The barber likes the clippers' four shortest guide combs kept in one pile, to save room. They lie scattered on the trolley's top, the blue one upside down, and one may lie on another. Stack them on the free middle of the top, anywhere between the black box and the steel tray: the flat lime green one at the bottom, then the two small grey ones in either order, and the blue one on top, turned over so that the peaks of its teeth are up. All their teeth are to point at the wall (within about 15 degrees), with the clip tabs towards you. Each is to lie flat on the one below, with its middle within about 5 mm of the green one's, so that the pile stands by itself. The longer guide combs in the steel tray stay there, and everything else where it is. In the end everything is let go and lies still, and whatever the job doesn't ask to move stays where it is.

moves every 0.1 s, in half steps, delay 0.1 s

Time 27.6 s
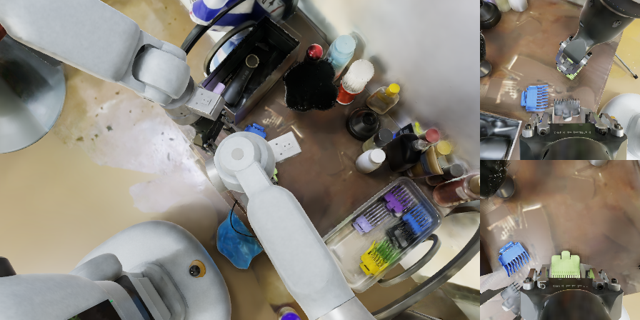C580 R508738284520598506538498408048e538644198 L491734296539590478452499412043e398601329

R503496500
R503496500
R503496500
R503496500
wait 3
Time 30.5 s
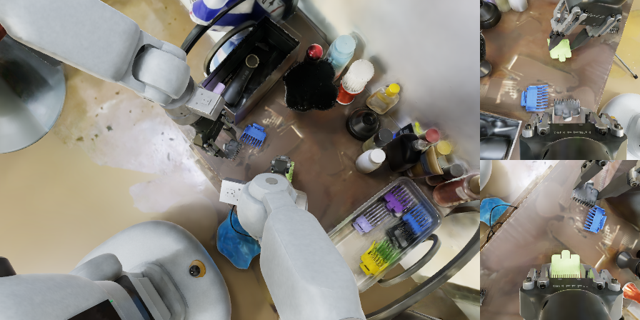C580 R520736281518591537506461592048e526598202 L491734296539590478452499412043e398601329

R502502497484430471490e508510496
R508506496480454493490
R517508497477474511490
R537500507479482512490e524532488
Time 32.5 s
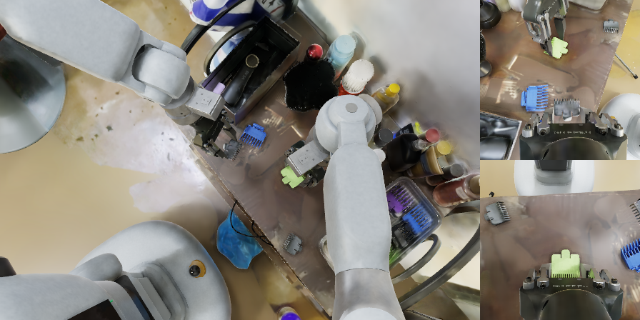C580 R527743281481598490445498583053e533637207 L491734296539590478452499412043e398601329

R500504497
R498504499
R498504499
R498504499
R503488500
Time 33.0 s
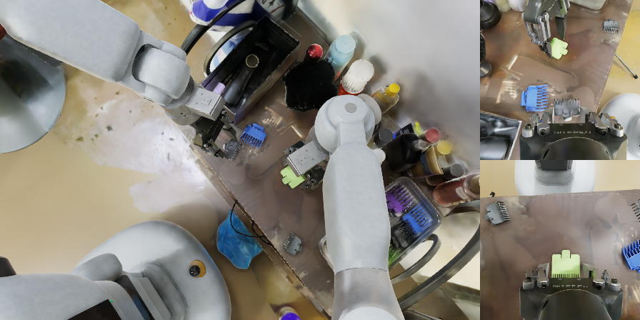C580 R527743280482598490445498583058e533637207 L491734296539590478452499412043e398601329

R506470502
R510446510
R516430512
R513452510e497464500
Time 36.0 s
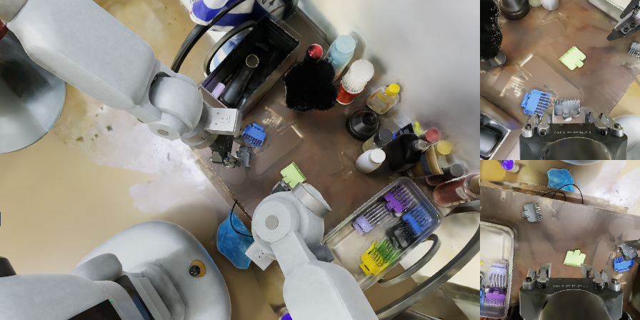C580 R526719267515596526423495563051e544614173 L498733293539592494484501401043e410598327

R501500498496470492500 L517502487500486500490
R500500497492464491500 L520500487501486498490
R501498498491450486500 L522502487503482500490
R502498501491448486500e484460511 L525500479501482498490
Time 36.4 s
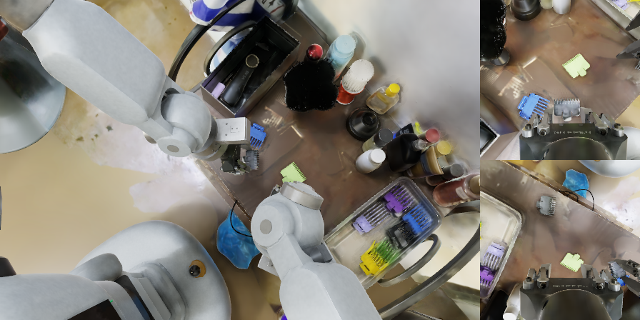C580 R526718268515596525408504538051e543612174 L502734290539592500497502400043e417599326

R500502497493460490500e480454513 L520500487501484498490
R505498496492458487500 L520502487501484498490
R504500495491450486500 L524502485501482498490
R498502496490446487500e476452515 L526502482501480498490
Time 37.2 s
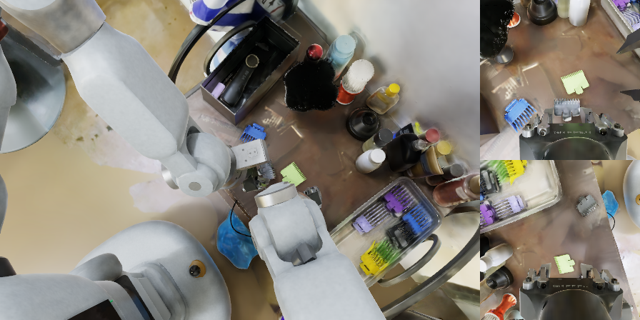C580 R525718270515596524407522470051e537597178 L510734285540591513524504403043e431602322

R500502497494468491500e457442528 L521502488500486497490e520530503
R505500484496482492500 L518502493501488498490e514532508
R501504471495488496500 L515504494501486496490
R498506466494488498500e472462504 L517502490501484496490
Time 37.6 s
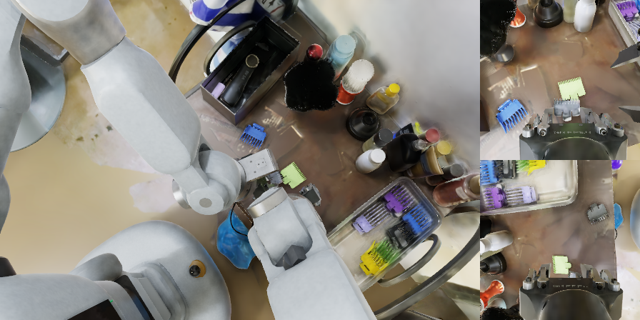C580 R525718269515596523416525452051e531589182 L514735282540590519535504406043e437607322

R500504470497488498500e467456508 L514504491500486497490
R501502468496488495500 L520502490501486496490e518538503
R499504477497492498500 L511502496501490498490e504540511
R497508480496492499500 L508504493500490497490
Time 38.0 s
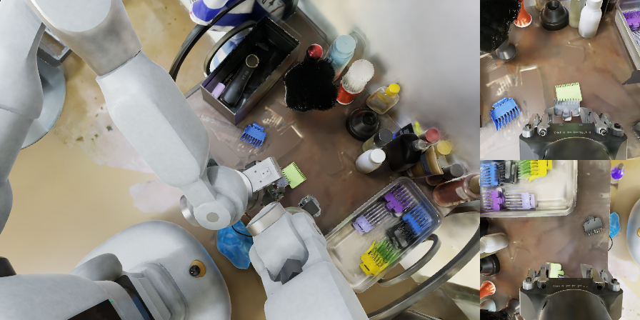C580 R524719263515596522421525445051e527584182 L516736280540589523544504410043e442612321

R499510477494488501500 L511504498502486494490
R499512472492486501500e489488502 L512506494502484494490
R501512471492488501500e489488502 L510506493501484496490e513544502
R501508478494492501500 L508504496500488497490e503546510
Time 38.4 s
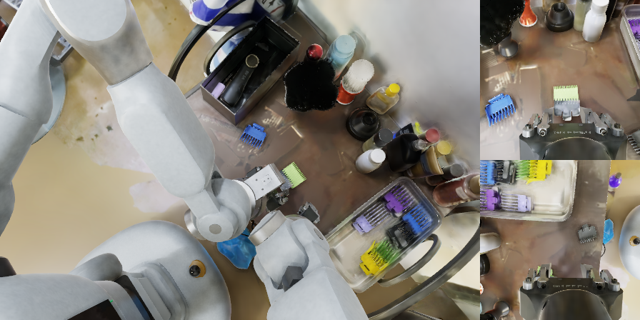C580 R524722259513597519425522437051e526582181 L518736279541587528553503415043e445617320

R500510480493492502500 L504504498498494499490
R500512480492488504500 L505498504
R503512480493488502500 L502498504
R505510484493490502500 Le490520510
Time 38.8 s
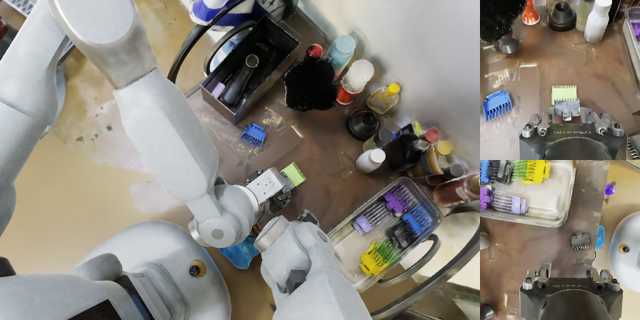C580 R523724255509599514430517431051e525582182 L519737279540587529556502417043e445622321

R502510484493492502500e512512494 Le489524512
R504510488494492501500e516516492
R498512489495492504500
R497510490495492504500
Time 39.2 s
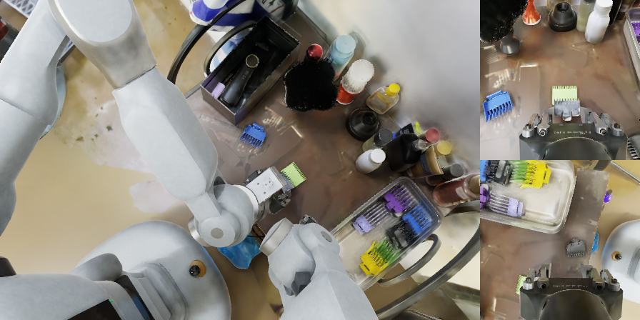C580 R524726251508599510435512425051e526583181 L519737279540587530556502417043e444624322

R500508490495494504500
R500510490495494504500e515516494
R500510493496494502500e520520490
R496508495498496503500 Le494514505
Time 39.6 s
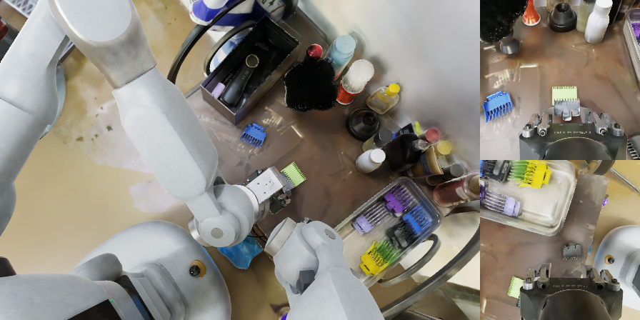C580 R524728249505600506438508422051e527584181 L519737279540587530556502417043e444624322

R498506496498496503500 Le494514505
R500504497
R501508496496496502500
R499510494495494504500e515518496
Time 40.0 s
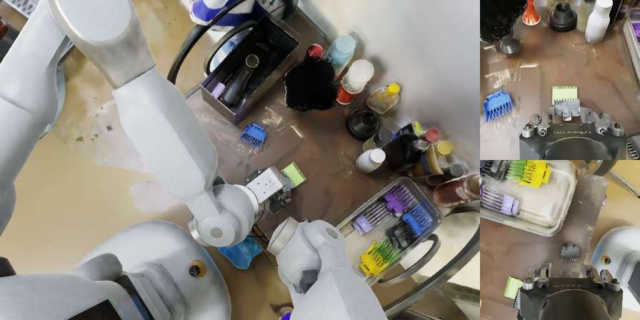C580 R524729248504600505440506420051e529586181 L519737279540587530556502417043e443626323

R499510494495492504500e518522493
R498510496496494505500
R498508496496494505500
R499508494495492504500
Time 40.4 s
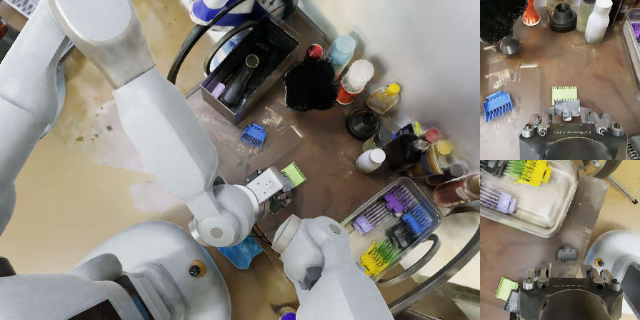C580 R523730247501600501444501417051e531589181 L519737279540587530556502417043e443626323

R501510496495492504500e514520498
R500508497e516520492
R497504500
hold
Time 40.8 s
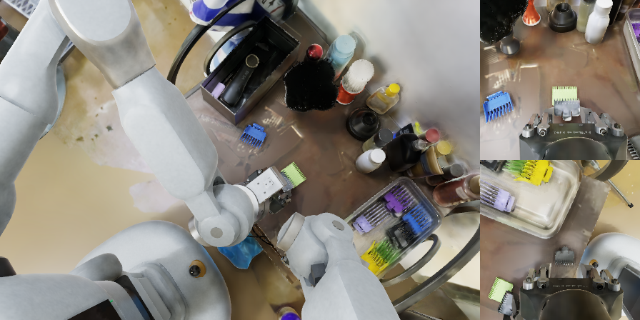C580 R523732246499600498448498415051e532591181 L519737279540587530556502417043e443626323

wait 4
L510506507
L518512513
L521514518
L518514516
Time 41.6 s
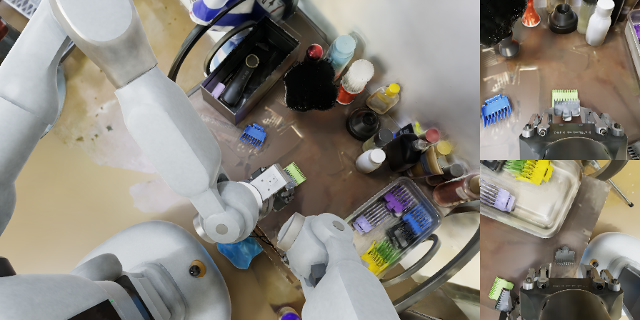C580 R523732246499600498448498415051e532591180 L521738281540587530556502417043e443627323

L518516516
L518518513
L511514508
L504510501
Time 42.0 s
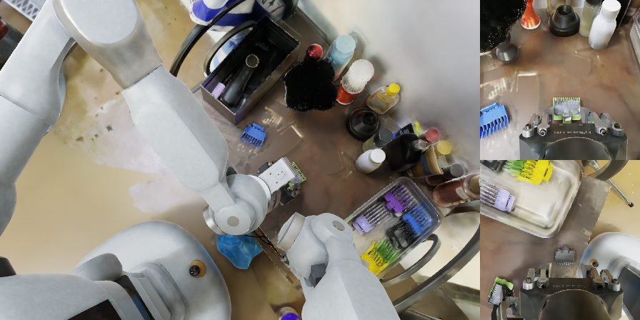C580 R523732246499600498448498415051e532591180 L525741284540587530557502418043e444628323

L501508498
L500508497
L501506498
L501504498501502498514e506490495
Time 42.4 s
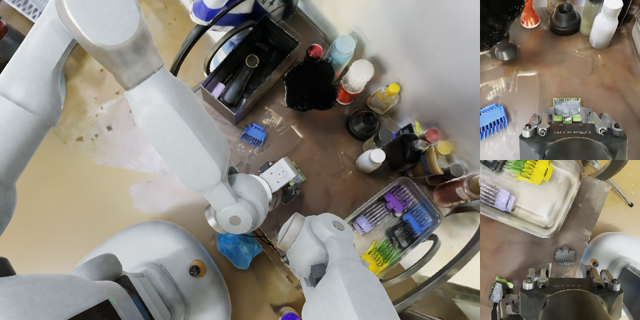C580 R523732246499600498448498415051e532591180 L525742284540587530557502418043e444629323

L501502498501502498510e505488496
L498500499500500500507
hold
hold
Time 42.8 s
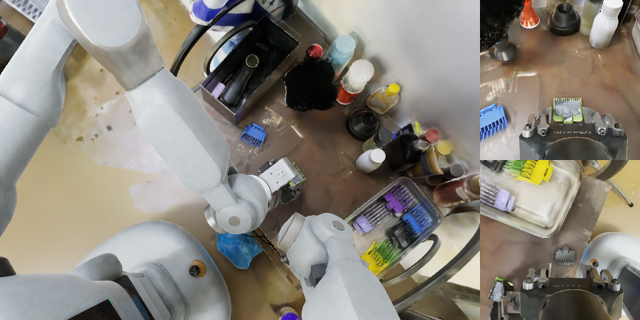C580 R523732246499600498448498415051e532591180 L525743284541586530556502417052e445628322

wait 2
L495488494
L489478492
L490478493
L489478494
L488476493
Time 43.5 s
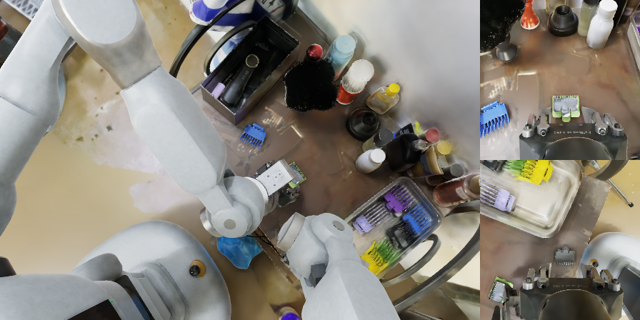C580 R523732246499600498448498415051e532591180 L523739283541586530556502417052e444626322

L489474492
L488474493
L488476493e484502508
L492486497e488508509
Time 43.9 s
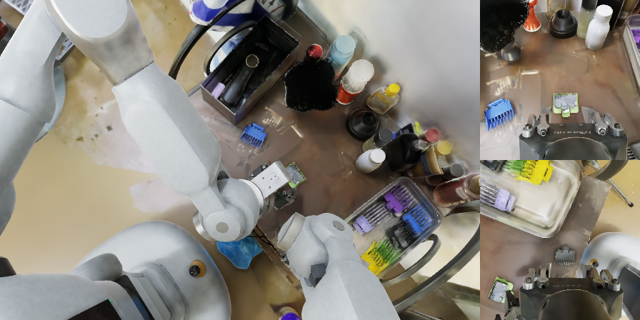C580 R523732246499600498448498415051e532591180 L521734281541586530556502417052e443624323

L497496498
hold
hold
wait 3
L488498496490508500510
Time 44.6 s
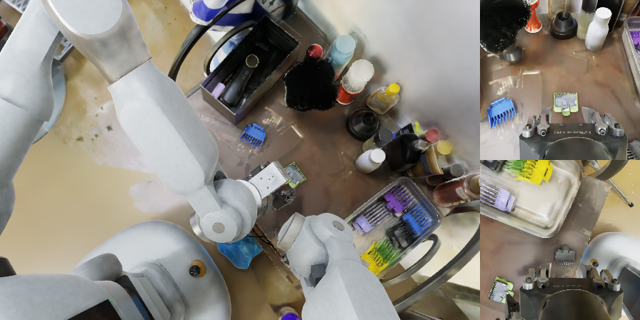C580 R523732246499600498448498415051e532591180 L520733281541586530556502417052e440624324

L478496493478514499510
L481496499483510500507
L480500503493508502500
L476500505496510505500
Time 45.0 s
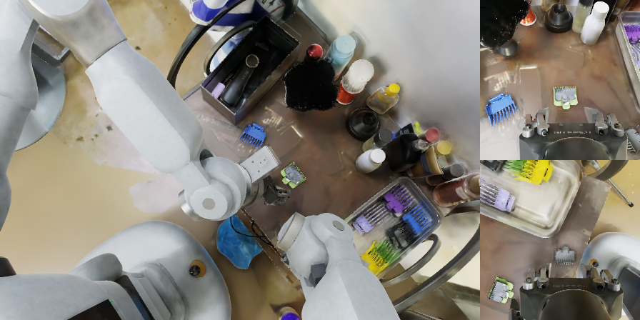C580 R523732246499600498448498415051e532591180 L517733280542589518550493414061e430624329

L473502513496510505500e456506515
L473500513498510503500e456508515
L473502510496510505500
L485500504498506503500
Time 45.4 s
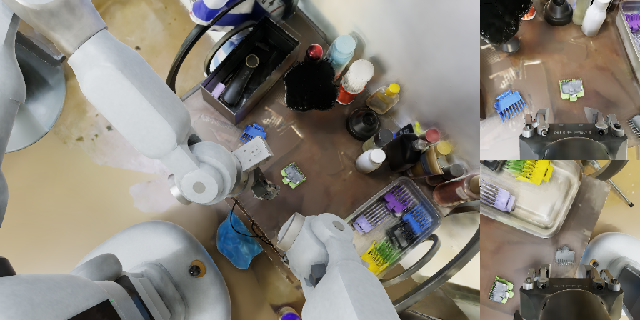C580 R523732246499600498448498415051e532591180 L512733282540591512543493410061e423624332

L496500505512528504500
L500500500525554506500
L498500499533570509500
L498500499536580509500
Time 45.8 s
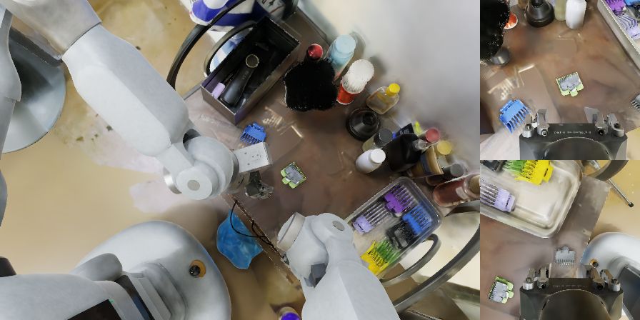C580 R523732246499600498448498415051e532591180 L511733283540591512516506401061e422621331

L499502502537582510500
L496502502539580511500
L497502500537580510500e540426463
L496502502536580512500e547410450
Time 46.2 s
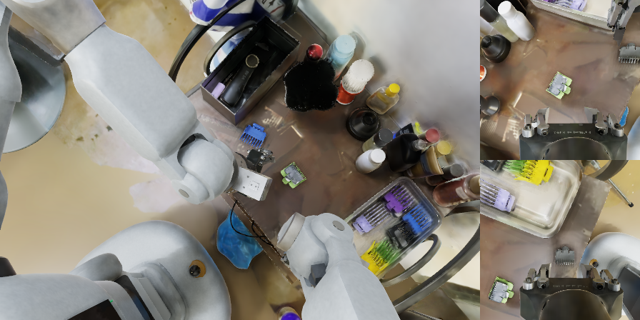C580 R523732246499600498448498415051e532591180 L512732282542590512456531416061e427613327

L494500505540582513500
L495502506539582511500
L495502504539580511500
L495502506539580511500e560412402
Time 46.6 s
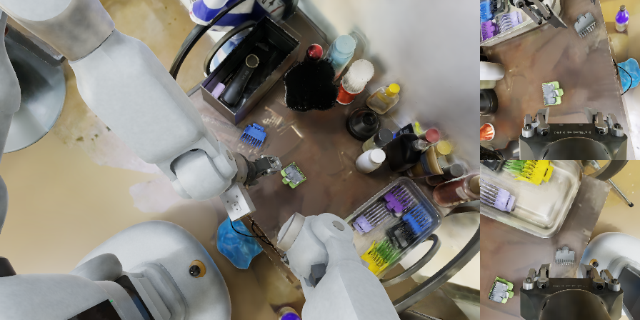C580 R523732246499600498448498415051e532591180 L512732281543590511416544469061e437596316

L495502504534572511500e552424406
L494500511533564509500
L486500515520538510500
L479498522511514508500e492490497
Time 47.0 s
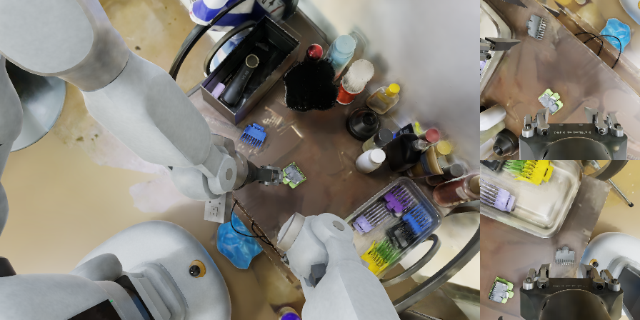C580 R523732246499600498448498415051e532591180 L512732281542590511411539523061e445584301

L479498525508506509500e486498512
L481500523508506509500
L485498521508506506500
L484498525510506507500
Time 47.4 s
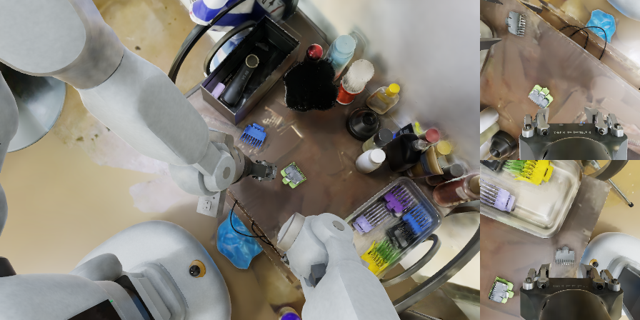C580 R523732246499600498448498415051e532591180 L508732286538591515411532531061e444582300

L482498524510506510500e494500505
L486498522510506510500e492504511
L493496520508504506500
L493498517508504506500
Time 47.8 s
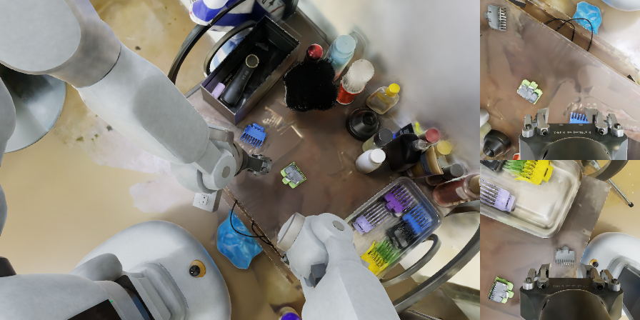C580 R523732246499600498448498415051e532591180 L504732290533592520410524537061e444581300

L493498512506502505500
L495498514506502505500e496508512
L494498515506502505500e494510515
L496500512506502505500
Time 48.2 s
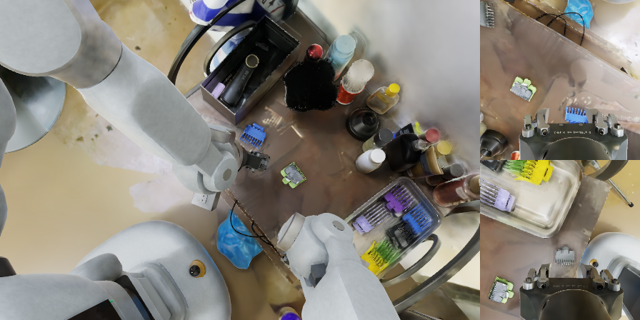C580 R523732246499600498448498415051e532591180 L503732293530592524411519540061e444581300

L496500512506504505500
L496500512506504505500e500506507
L495500514506502505500e496508512
L497500510505500504500
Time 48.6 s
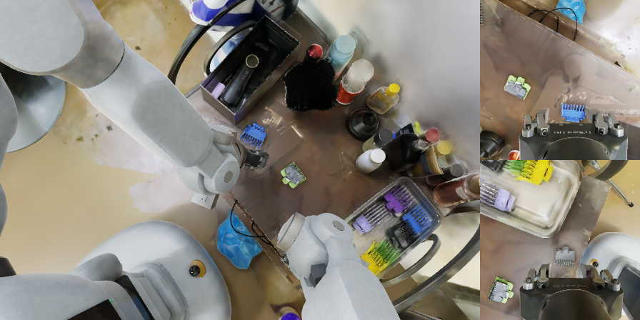C580 R523732246499600498448498415051e532591180 L501732296528592527411514543061e444582300

L497498510505502504500
L497498508
L496500509505502504500e498508509
L497502510506502505500e503512510
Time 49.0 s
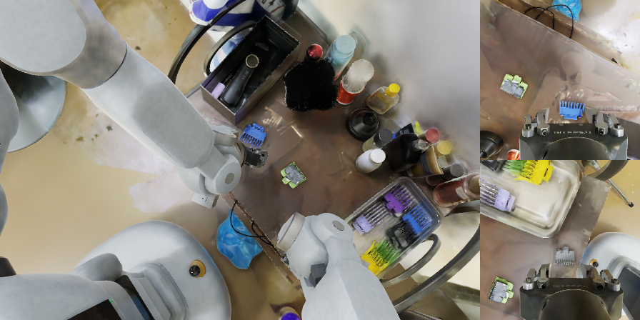C580 R523732246499600498448498415051e532591180 L501732297526592530411511545061e445582300

L498504509505502506500
L498502509508502506500
L498502509508504506500
L497504510508504506500e506514509
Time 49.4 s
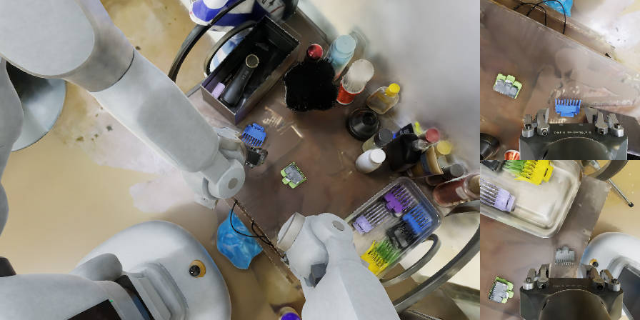C580 R523732246499600498448498415051e532591180 L500732299523591533412505547061e446584300

L499504512508502506500e503518517
L498504503
hold
hold
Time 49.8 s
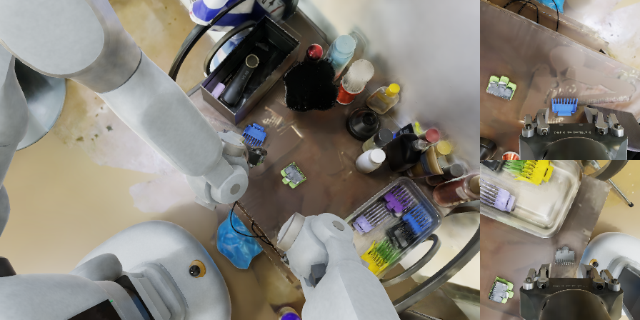C580 R523732246499600498448498415051e532591180 L500733300521591537412500548061e448586301

hold
L504508508
L508518513
L509524514
L509524514e501532526
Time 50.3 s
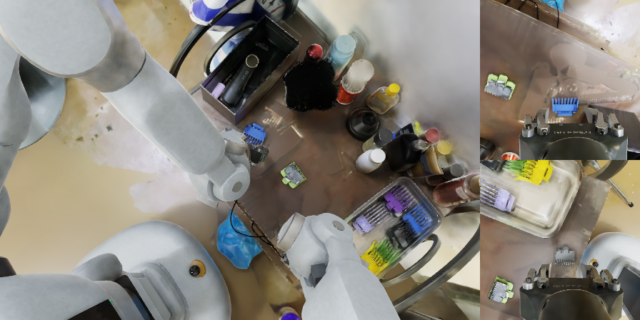C580 R523732246499600498448498415051e532591180 L501735302521591537412500548061e448588302

L508524513e497534530
L506524509
L507520508
L505512506
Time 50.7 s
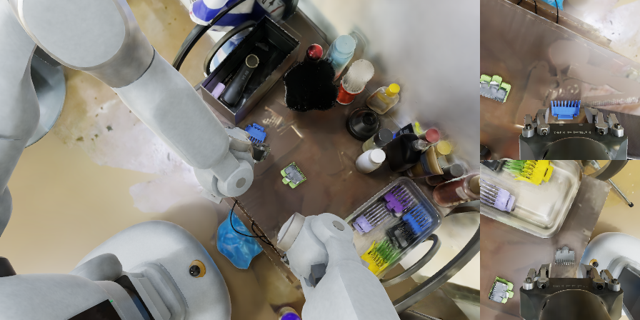C580 R523732246499600498448498415051e532591180 L502740304520591537412500548061e449594306

L502510504e496516515
L500512503e495520516
L500512500
L500506500
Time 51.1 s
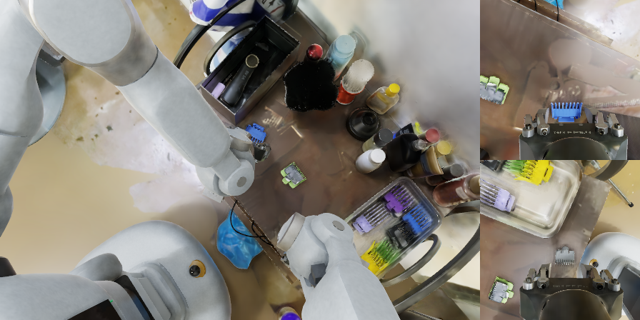C580 R523732246499600498448498415051e532591180 L502743304520591537412500548061e449597308

L502502501500500500477
L500502500500502500477
L500500500500502500484
L500500500499500502489
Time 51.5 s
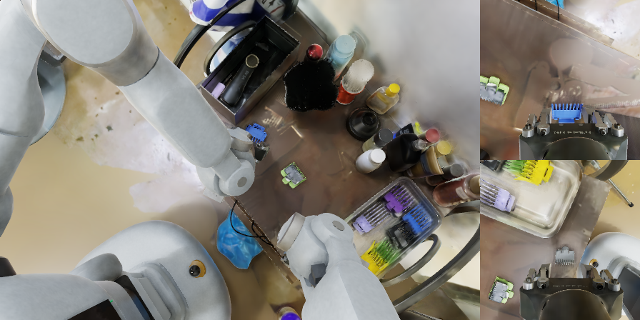C580 R523732246499600498448498415051e532591180 L503743305521591537413500549050e450597308

L497502500499500502489
L499500502500500500489
L497490498
L495482494
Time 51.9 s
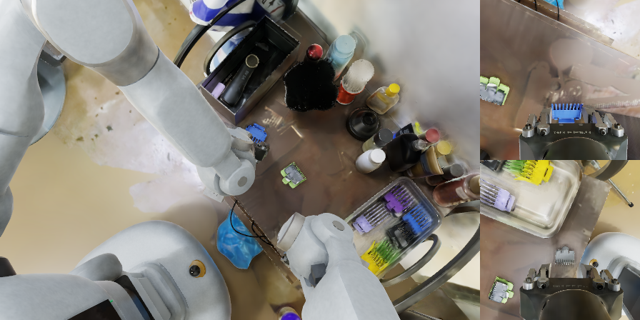C580 R523732246499600498448498415051e532591180 L503743304521591537413500549050e449597308

L494474491e481490509
L495472486e480490510
L498472486
L500480490
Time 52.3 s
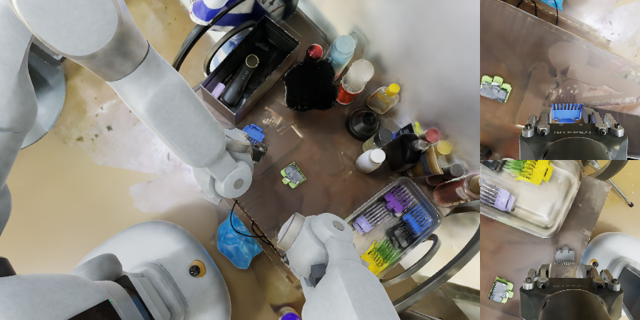C580 R523732246499600498448498415051e532591180 L501738303520591537413500549050e447595309

L500492497
hold
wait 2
R503522500500502500500
R505544496500504500500
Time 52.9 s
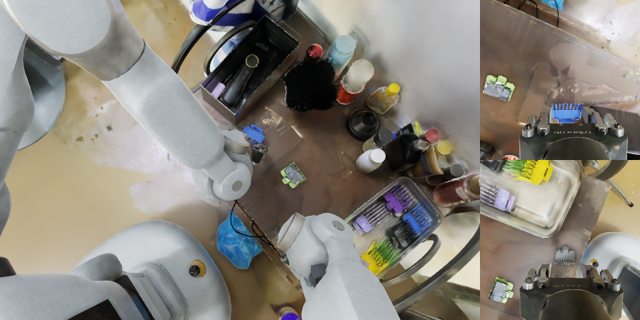C580 R523732246499600499448498415051e533592181 L501736302521591537413500549050e446594309

R505548494
R504542495498504499500
R503530500e516530502
R501522498e515526496
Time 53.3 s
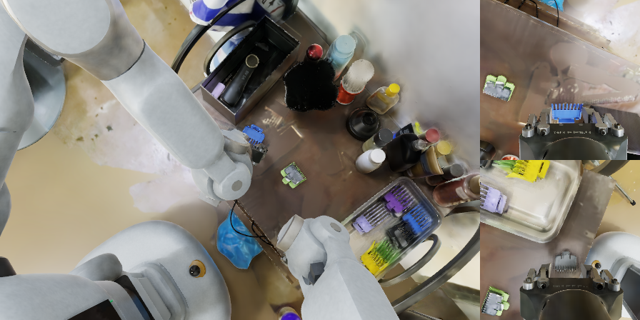C580 R524741246500600498445498416051e535597183 L501736302521591537413500549050e446594309

R499512502
R500506503
R500502503502500501476
R503502502502500501476
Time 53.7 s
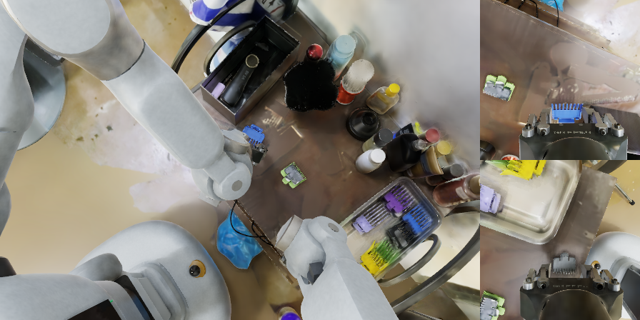C580 R524743245499600498445498416047e537600183 L501736302521591537413500549050e446594309

R503500502500500500483
R502500501500500500489
R499502502500500500489
R500502500500500500489
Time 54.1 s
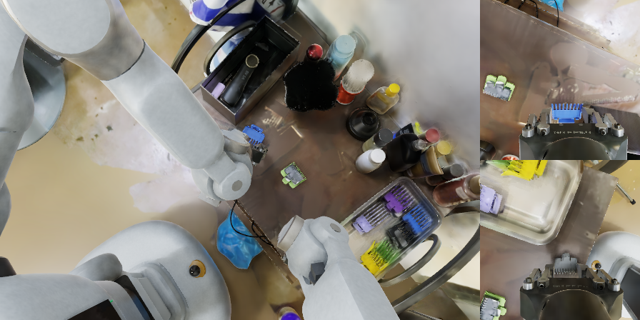C580 R524743245499600498445498417038e537600182 L501736302521591537413500549050e446594309

R500490500
R500480500
R502462501
R500452503
R500466503
R499486502
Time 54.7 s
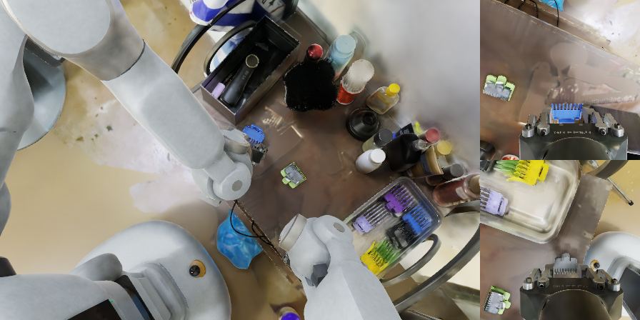C580 R525737246499600498445498416038e536597180 L501736302521591537413500549050e446594309

R498498499
R498498499
hold
R500494513508506496490 L497494498493498490490
R502490524517510490490 L495488496485498479490
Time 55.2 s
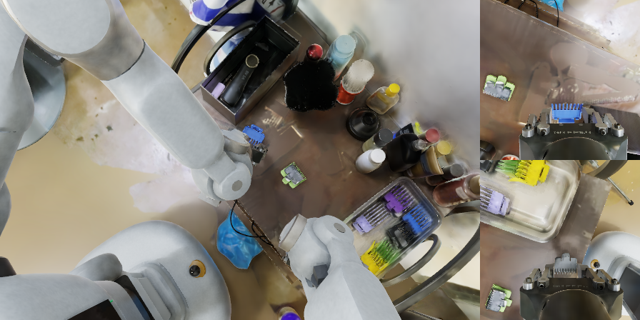C580 R525736246500600499444499417038e536596179 L501736302522591536413502549050e444594310

R499490522519510491490 L490490500485498479490
R495492521514508495490 L488494499489498484490
R497494525511508496490e494492508 L490496497492500487490
R497496528511508496490e490488517 L491498498492500487490
